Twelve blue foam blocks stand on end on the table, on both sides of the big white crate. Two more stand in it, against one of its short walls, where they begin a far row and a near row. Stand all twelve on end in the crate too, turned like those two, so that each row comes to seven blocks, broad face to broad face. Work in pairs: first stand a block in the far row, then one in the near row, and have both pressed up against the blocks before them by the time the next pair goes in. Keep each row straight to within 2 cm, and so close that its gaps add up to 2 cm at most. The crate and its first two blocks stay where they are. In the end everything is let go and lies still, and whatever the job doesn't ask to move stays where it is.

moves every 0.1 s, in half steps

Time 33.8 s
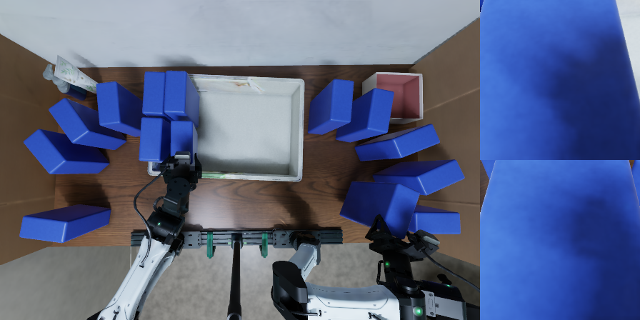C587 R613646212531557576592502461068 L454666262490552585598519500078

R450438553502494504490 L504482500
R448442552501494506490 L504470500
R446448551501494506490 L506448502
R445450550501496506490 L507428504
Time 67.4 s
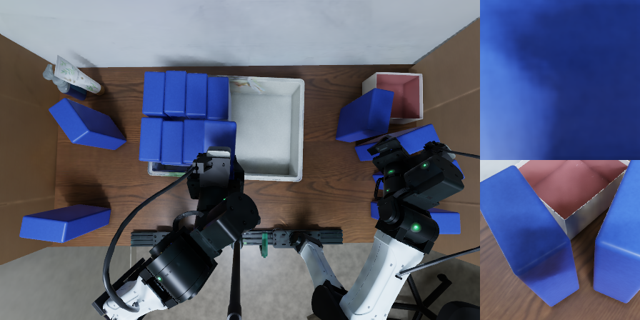C587 R613634262550562560570512429092 L491615257501563577600504496068

R578560459478512498500 L534566524487500506490
R581562459477512499500 L530570528487498506490
R580566460477512499500 L528566530490498505490
R580574463476512501500 L523568531491496506490
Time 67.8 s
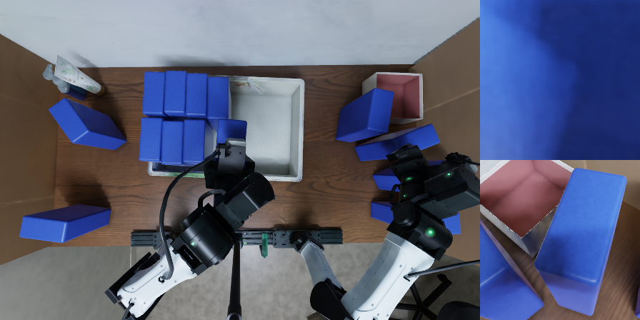C587 R627634256558560555562510422092 L496628260498570571599509495068

R578578462476512504500 L516570531491496506490
R578578462475514506500 L511572528490496508490
R578580459475514506500 L507574526493494507490
R580578460477512507500 L504576524495494508490
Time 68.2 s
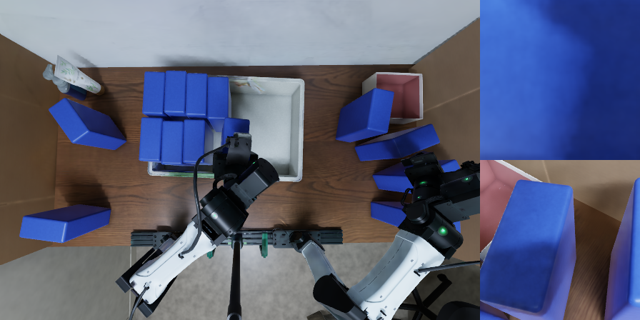C587 R639638250564561547554508416092 L498642264493574566599514495068

R578574459478512505500 L502574520496494510490
R575576460479512508500 L497562517497494508490
R565572465480510506500 L493548515500494507490
R557568470480508506500 L491532514504494505490
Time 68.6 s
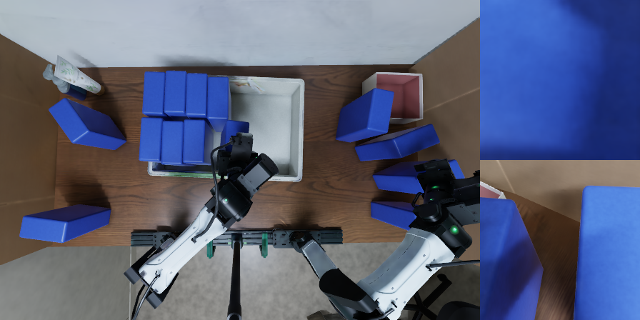C587 R651642245568562540546506412092 L498654265489577563598518495068

R546562472481506507500 L491522514504494505490
R536558478481504507500 L493512512505494503490
R531554482484502506500 L491504514507494504490
R529550485484500506500 L493502512508494503490
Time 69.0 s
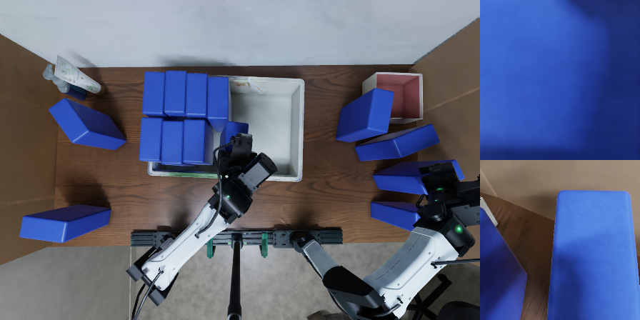C587 R655644242569562537543505410092 L498658265488577562598519495068

R527550484484502506500 L491500511508494503490
R526552486484502506500 L491498511508494503490
R522546488484500506500 L491492511508494503490
R521546485484500506500 L493488512509494501490
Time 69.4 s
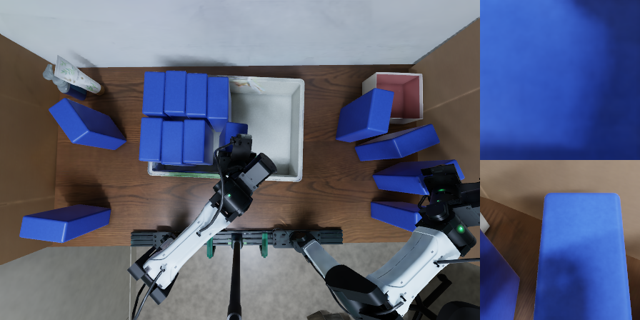C587 R658646241570563535542505409092 L497660265487577562598521495068

R524546484484500506500 L493486512509494501490
R522544488485500505500 L494486510507494500490
R517542492485500505500 L494486510507494500490
R511540493486498508500 L494486510507494500490
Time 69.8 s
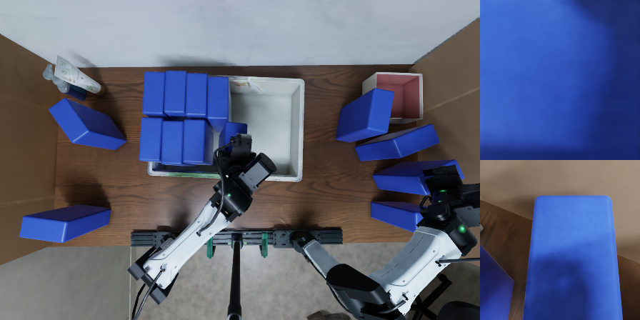C587 R660646240570562534541504409092 L497660266486577562598521496067

R510542492486498508500 L495486511507496500490
R510540492486498508500 L497488508507498500490
R510540492486498508500 L501490506
R507532493487500506500 L501492503
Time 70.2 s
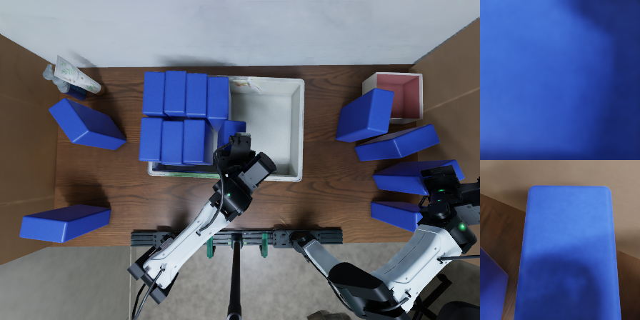C587 R661650239568566532541502409092 L496659267484575564598521499067

R503518495492500502500 L500494500
R501504498 L503494499
L503496499
L503496499
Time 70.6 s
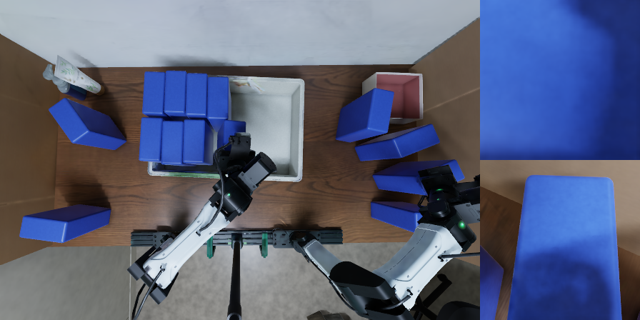C587 R661652239568567531542500409092 L496659267484575564598522499067

L503496499
L501496498
L501496498
L501496498
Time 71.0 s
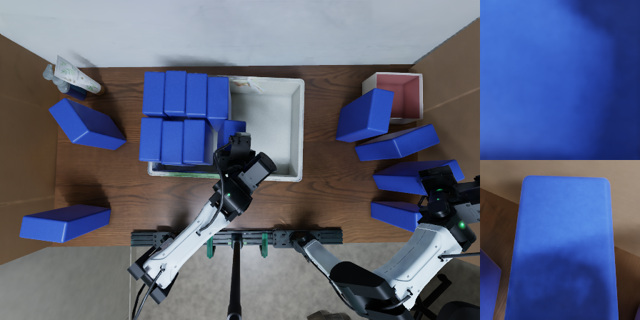C587 R661652239568567531541499409092 L496659267484575565598521499067

L501496498
L501496498
L501496498
L501496498
L501496498
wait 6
R502510501 L492502502498500499490
R506520502 L483510504
